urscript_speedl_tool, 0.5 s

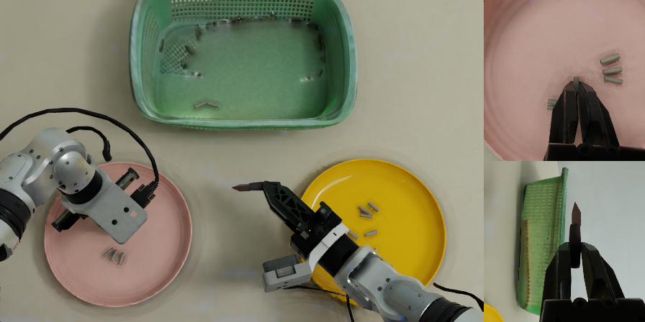R 35 827 221, -70 5 71, -1 -100 6, 11. L -164 909 191, 28 91 -29, -66 -4 -75, 4. Camera 927, 0 95 30, 100 0 0

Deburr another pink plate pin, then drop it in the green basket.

speedl(in_tool([0.000, 0.000, 0.000, 0.00, 0.00, 0.00]), a=5) # right
rq_move(255) # right
speedl(in_tool([0.080, -0.073, -0.059, 0.82, -0.12, -0.28]), a=5) # left
rq_move(255) # left
